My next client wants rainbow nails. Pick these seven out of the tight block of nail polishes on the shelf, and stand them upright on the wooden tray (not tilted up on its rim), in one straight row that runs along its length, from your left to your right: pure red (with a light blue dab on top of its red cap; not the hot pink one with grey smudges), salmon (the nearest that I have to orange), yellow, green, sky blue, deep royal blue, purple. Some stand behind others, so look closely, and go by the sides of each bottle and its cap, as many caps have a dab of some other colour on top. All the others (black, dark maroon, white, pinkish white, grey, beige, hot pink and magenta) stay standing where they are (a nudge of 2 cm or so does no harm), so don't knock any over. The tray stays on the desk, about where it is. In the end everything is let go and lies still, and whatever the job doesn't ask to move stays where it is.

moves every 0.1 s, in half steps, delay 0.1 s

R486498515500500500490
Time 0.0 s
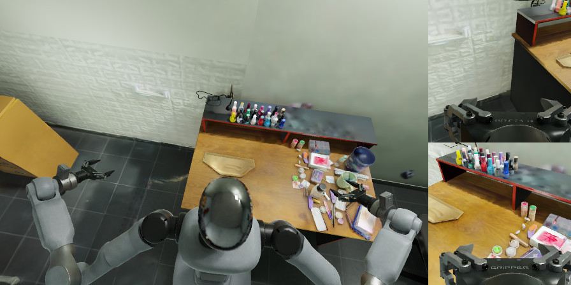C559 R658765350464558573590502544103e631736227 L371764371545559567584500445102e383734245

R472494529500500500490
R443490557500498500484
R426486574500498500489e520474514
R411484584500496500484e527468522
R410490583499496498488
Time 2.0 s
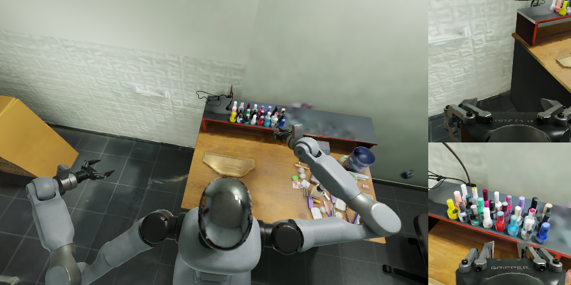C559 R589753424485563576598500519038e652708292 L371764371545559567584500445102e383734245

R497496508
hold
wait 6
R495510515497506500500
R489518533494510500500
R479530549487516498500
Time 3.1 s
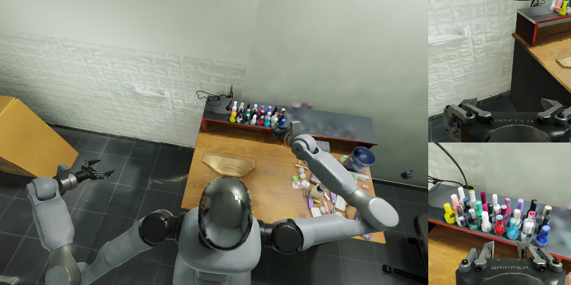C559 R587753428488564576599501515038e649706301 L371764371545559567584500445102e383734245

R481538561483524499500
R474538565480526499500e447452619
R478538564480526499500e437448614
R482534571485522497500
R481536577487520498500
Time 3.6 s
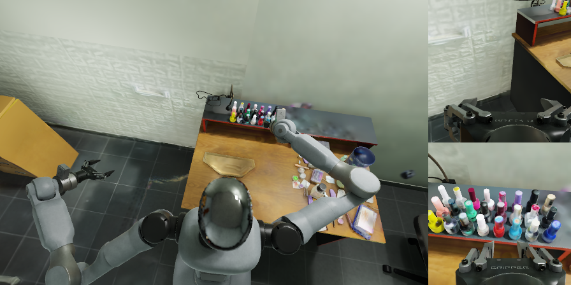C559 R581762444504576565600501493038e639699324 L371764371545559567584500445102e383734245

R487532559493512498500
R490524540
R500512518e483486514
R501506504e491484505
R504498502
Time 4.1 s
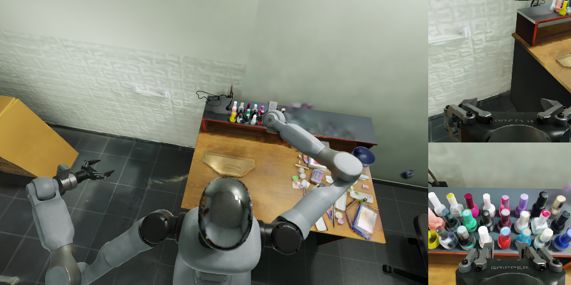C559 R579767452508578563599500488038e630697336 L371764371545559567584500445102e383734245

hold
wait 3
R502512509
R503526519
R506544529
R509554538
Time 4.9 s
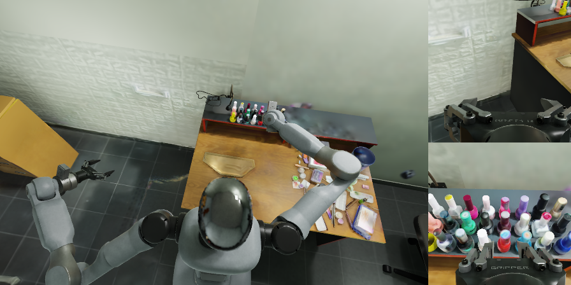C559 R579771456507577563599500488038e629697338 L371764371545559567584500445102e383734245

R509548535e475502527
R508538528e477496522
R508524519
R506518516
R504514507499500498463
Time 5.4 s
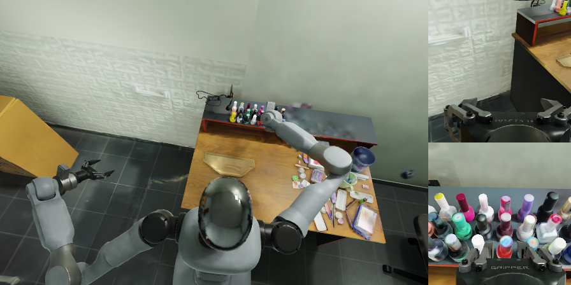C559 R580779462507577563599500488038e625698342 L371764371545559567584500445102e383734245

R501508502499500498463
R500502500500500500474
R500502500500500500480
R502502499500500500480
R502502499500500500480
R502478499
R500454497
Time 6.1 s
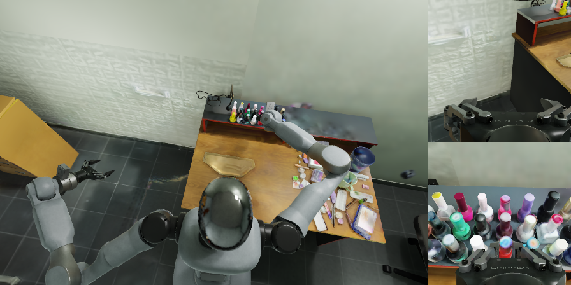C559 R580780462508578562599500488021e625697342 L371764371545559567584500445102e383734245

R496438474
R490434448e521454463
R468464422e524460461
R450490411502496499490
R414526416497488500490
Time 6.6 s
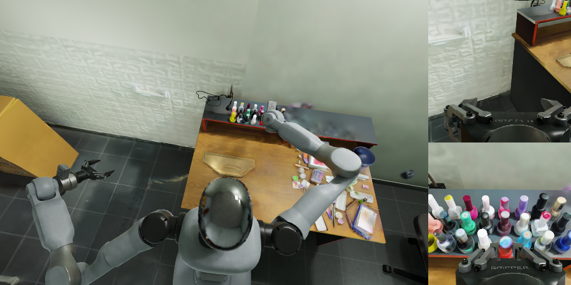C559 R576769449508577563599500488021e627692338 L371764371545559567584500445102e383734245

R393540431498484501490
R384548444500480500490
R381552447499478498490
R380552450499478498490
R382552451500478500490
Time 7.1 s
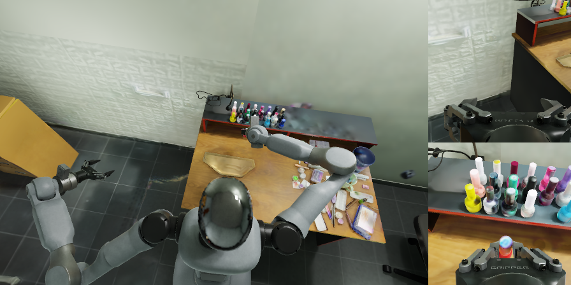C559 R548780436498577563600500503021e623694342 L371764371545559567584500445102e383734245

R382554451498478501490
R383554450497478500490
R382552451499480498490
R382552451500480500490
R385560452500482500490
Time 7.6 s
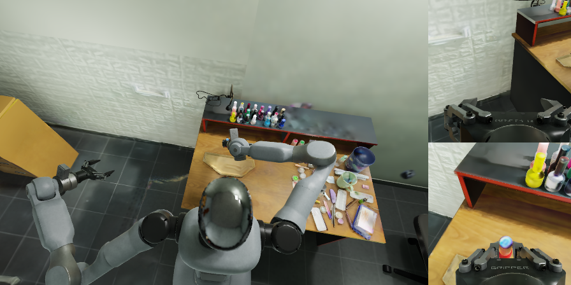C559 R519793425487577562598500521021e609700353 L371764371545559567584500445102e383734245

R391566454497486500490
R416580464499492498490
R441588477
R474578485
R492554494
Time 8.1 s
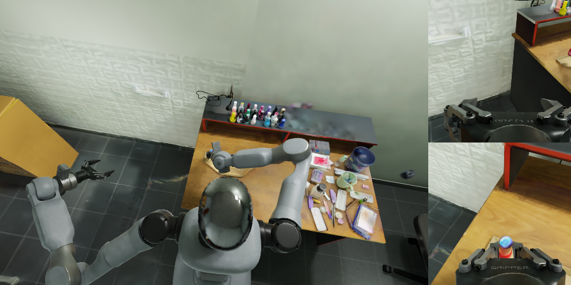C559 R500812416483578561596500527021e595710362 L371764371545559567584500445102e383734245

R501524504
R501508502
hold
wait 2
R495512504
R493526504
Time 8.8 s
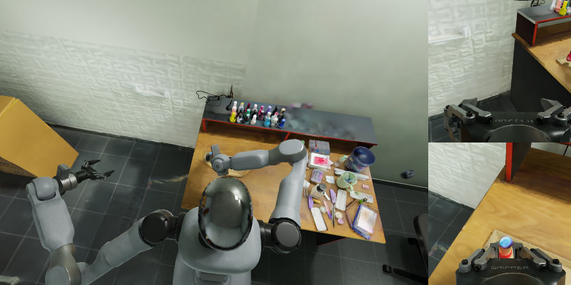C559 R500815417483577561596500527021e593713363 L371764371545559567584500445102e383734245

R494530502
R496524501
R498510501500498500517e491494502
R500504500500498500517e496490501
R502502499499500498515
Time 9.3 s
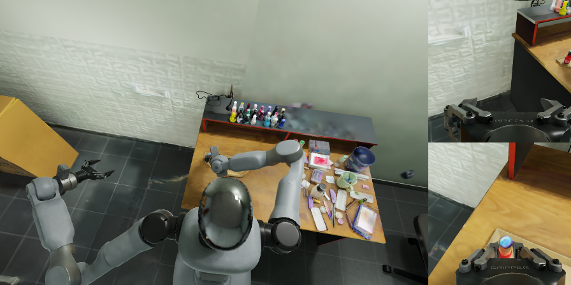C559 R500819418483578561596500528032e591715363 L371764371545559567584500445102e383734245

R499500498500500500505
hold
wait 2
R503480500
R502460499
R516428515
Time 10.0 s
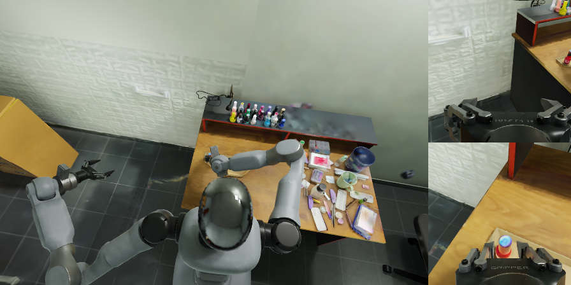C559 R500816417483578561596500528036e593711362 L371764371545559567584500445102e383734245

R532410528
R557406551501504502500
R569416559
R576422567
R577422571501506502500
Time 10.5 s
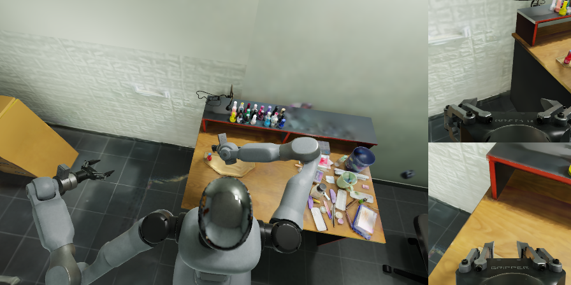C559 R513797428483578560596500528036e603700357 L371764371545559567584500445102e383734245

R574420576501508502500
R569418578501506502500
R566416580503506500495
R563416583503506500495
R554422591501506502500
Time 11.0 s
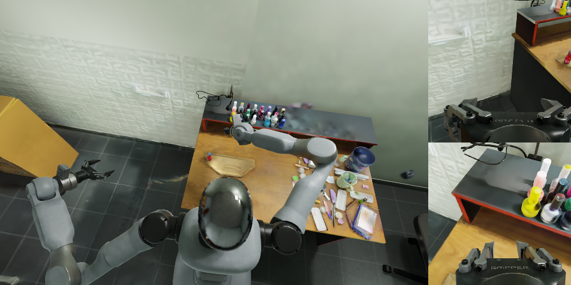C559 R530778445486578560597499524033e610691351 L371764371545559567584500445102e383734245

R554428599501506502500
R543448603
R533464603
R521484577e456482519
R514494554e459478514
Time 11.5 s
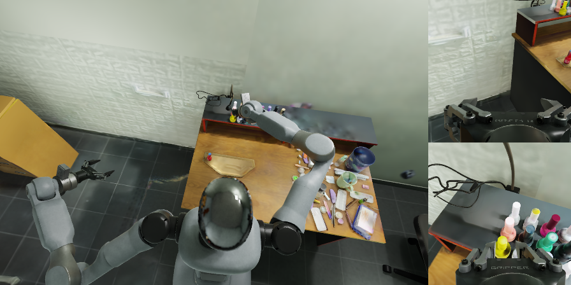C559 R538767468486578561598501522032e606688353 L371764371545559567584500445102e383734245

R511498525
R506498510
hold
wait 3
R497514508
R494526518
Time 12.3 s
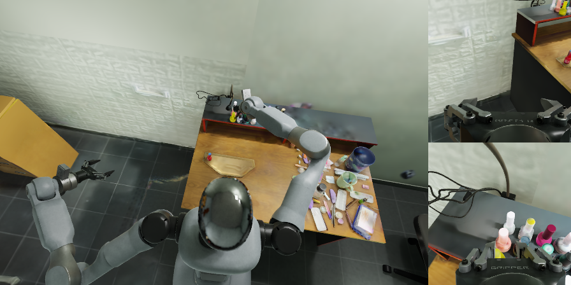C559 R539767471486578561598500521032e601687355 L371764371545559567584500445102e383734245

R494546529
R493554538e458524525
R496550535e459520522
R499536530
R501524523
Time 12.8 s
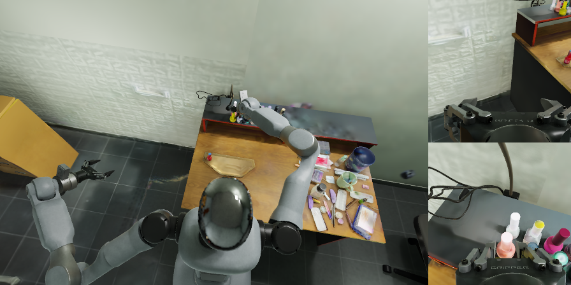C559 R537778479486578561598500522032e594691359 L371764371545559567584500445102e383734245

R499520517
R501512510500502500468
R501506504500502500468
R501502502500500500479
R500500500500500500482
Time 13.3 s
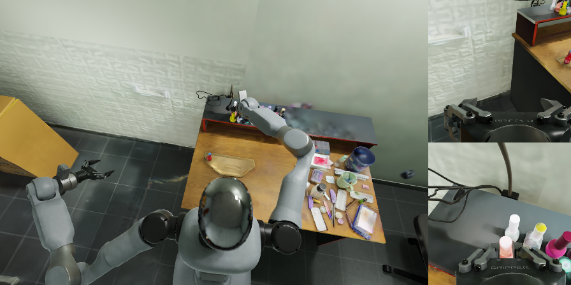C559 R537780481487578561598500521020e592694361 L371764371545559567584500445102e383734245

R500500500500500500482
R500502500502500499482
R500478500
R500456500
R501412502
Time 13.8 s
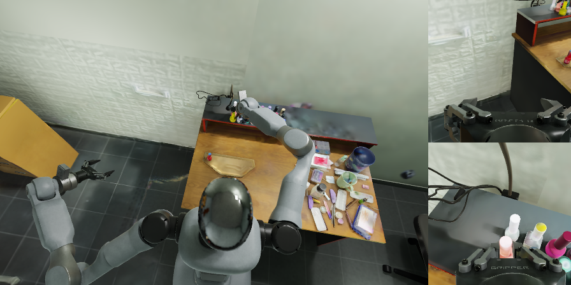C559 R537777480487578561598499521020e592691360 L371764371545559567584500445102e383734245

R503384503
R505384488
R511402467e523428462
R523442425e552426444
R535468399
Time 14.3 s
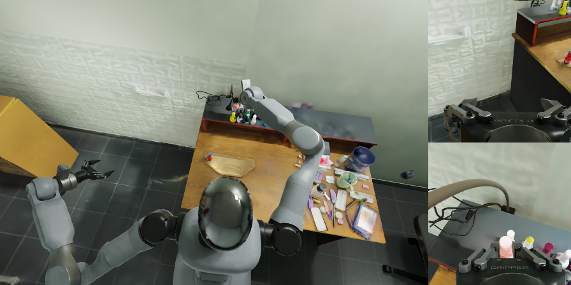C559 R539754474487577562598500520020e598679353 L371764371545559567584500445102e383734245

R524506384
R507524386
R474552393498494501490e532482467
R455572404e511494488
R439588410
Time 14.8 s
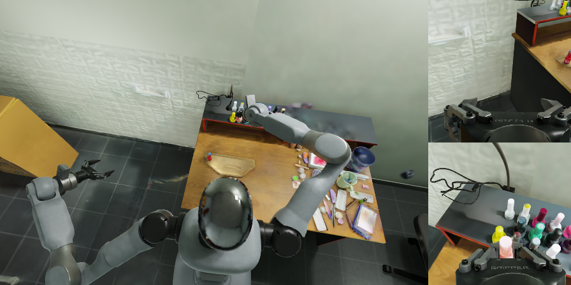C559 R539761449486577563598500521020e609672343 L371764371545559567584500445102e383734245

R432592418
R428596419496496498490
R431596420496494498490
R431592422e476550539
R434592423e471560543
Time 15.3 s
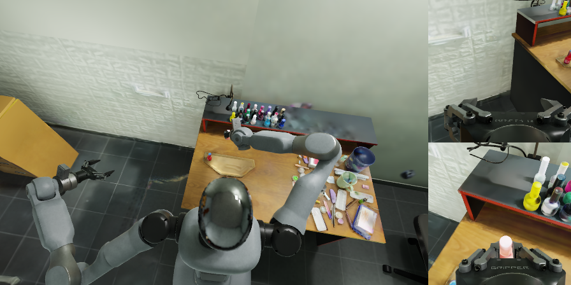C559 R524783431486577562597499523020e603678350 L371764371545559567584500445102e383734245

R429596424
R432600427
R450604445
R466608458e473590533
R487582479e494582521
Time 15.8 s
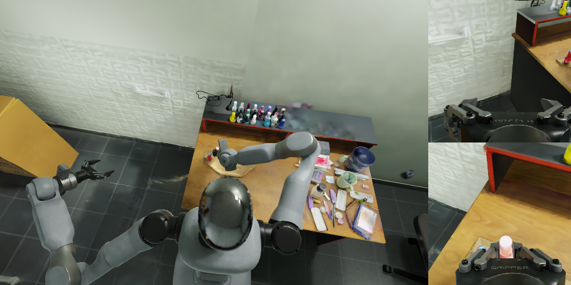C559 R510807417485577562597499524020e594692359 L371764371545559567584500445102e383734245

R494556490
R495520504
R498506504
hold
hold
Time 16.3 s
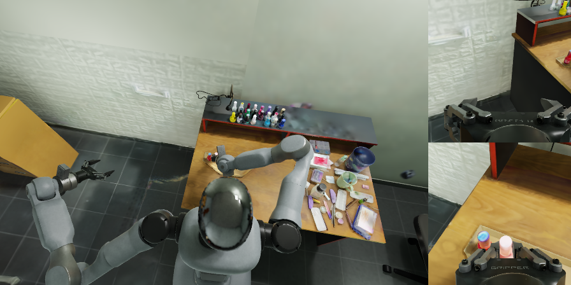C559 R509815416485578561597500524020e593702362 L371764371545559567584500445102e383734245

hold
R500512500
R500526500
R502528499
R502522499e508530501
R500510500501500502519e511522498
R502504499498500501519
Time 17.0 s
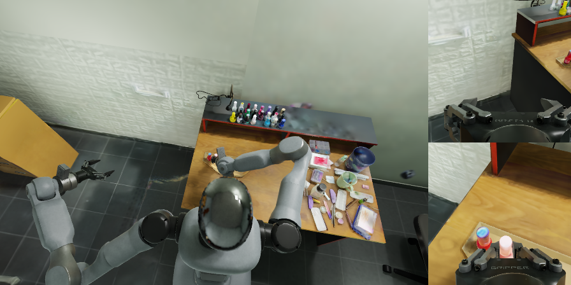C559 R509819416485578561597500524021e593706362 L371764371545559567584500445102e383734245

R502502499500500500516
R503500500500500500505
hold
hold
hold
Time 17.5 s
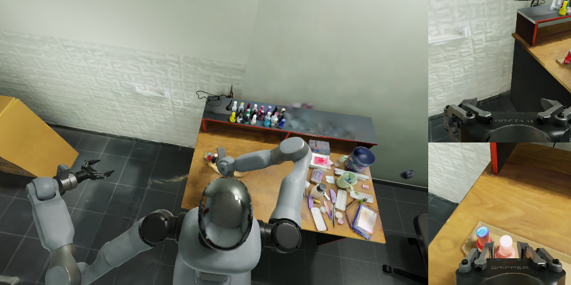C559 R509819416484578561597500524037e594706362 L371764371545559567584500445102e383734245

R500480500
R500460500
R507428518
R517410533e543462479
R534404561e550462473
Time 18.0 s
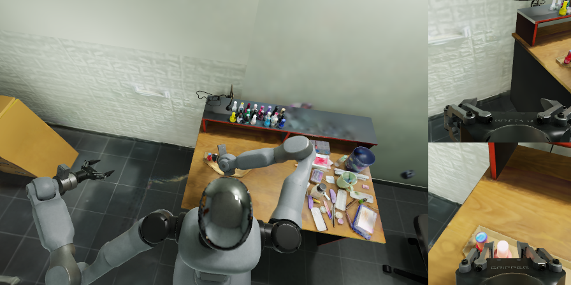C559 R512809418485578560597500525037e598700359 L371764371545559567584500445102e383734245

R543412574
R550416586
R552416588503504500500
R554416588503506500494
R553416589504504502494
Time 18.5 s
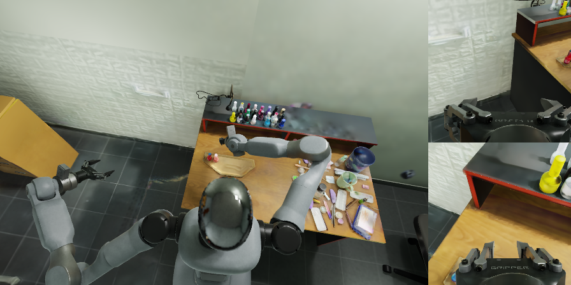C559 R523790436485579560597500524036e607691353 L371764371545559567584500445102e383734245

R553418589
R554418588
R551422580
R548426577
R534448555
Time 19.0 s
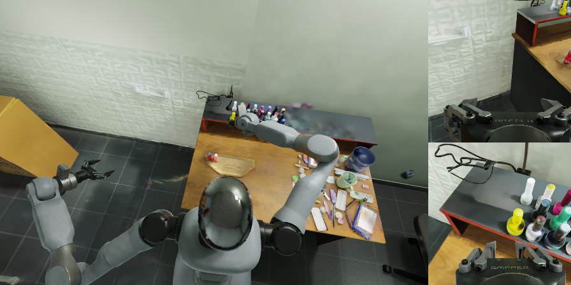C559 R535772455485578560597500524031e609685350 L371764371545559567584500445102e383734245

R523462539
R506482516e487482500
R499490508e487484500
R500496503
hold
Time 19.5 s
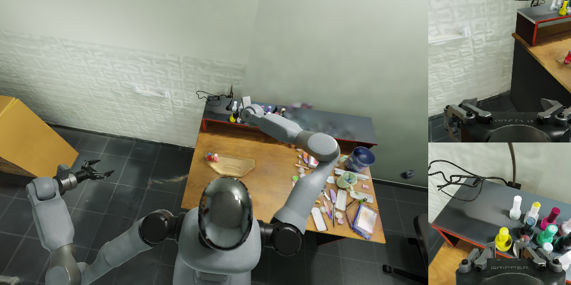C559 R538768459485578561597500523031e608683350 L371764371545559567584500445102e383734245

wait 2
R496510511
R493524519
R492546528
R492558536e459520530
R495550534e460516527
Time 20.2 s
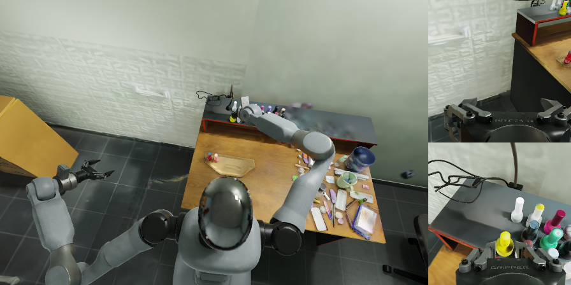C559 R536774465485577562597501523031e604685353 L371764371545559567584500445102e383734245

R499538527
R501526520
R500524516
R499514508499502498469
R500506503499502498469
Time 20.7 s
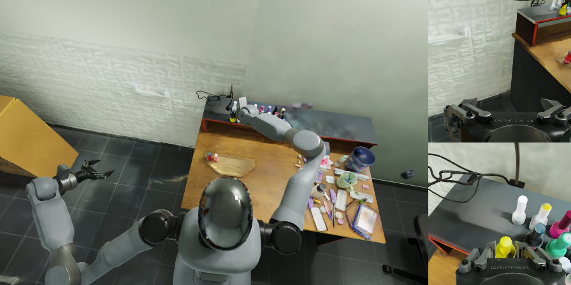C559 R536780470486577562597500523021e599689356 L371764371545559567584500445102e383734245

R500502500500500500480
R502502499500500500483
R502502499500500500483
R502502499500500500483
R502482499
R502460499
R506440476
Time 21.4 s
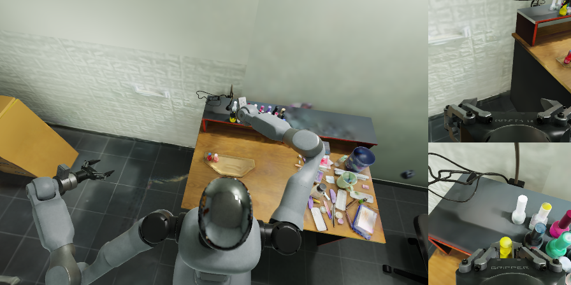C559 R536778469486578561597500522018e600687355 L371764371545559567584500445102e383734245

R508434457
R505464420e542450456
R501492397e547456454
R487534384
R473558389
